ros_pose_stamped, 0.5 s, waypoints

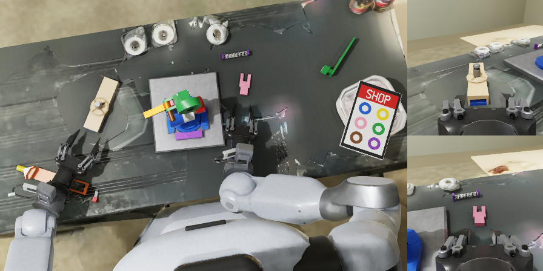R 414 -168 29, 83 -25 -50, -29 -96 0, 39. L 407 276 44, 78 -50 -38, -54 -84 0, 62. Camera 118 1 1500, 16 -3 -99, -18 -98 0
right_pose: {position: {x: 0.4145, y: -0.1675, z: 0.0290}, orientation: {x: 0.857, y: -0.128, z: 0.493, w: 0.072}}
right_gripper: {position: 0.0391}
left_pose: {position: {x: 0.4069, y: 0.2763, z: 0.0441}, orientation: {x: 0.798, y: -0.231, z: 0.535, w: 0.156}}
left_gripper: {position: 0.0622}

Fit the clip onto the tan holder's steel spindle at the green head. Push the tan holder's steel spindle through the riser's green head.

right_pose: {position: {x: 0.4140, y: -0.1668, z: 0.0282}, orientation: {x: 0.858, y: -0.129, z: 0.493, w: 0.072}}
right_gripper: {position: 0.0402}
left_pose: {position: {x: 0.4188, y: 0.2786, z: 0.0317}, orientation: {x: 0.800, y: -0.222, z: 0.538, w: 0.146}}
left_gripper: {position: 0.0618}
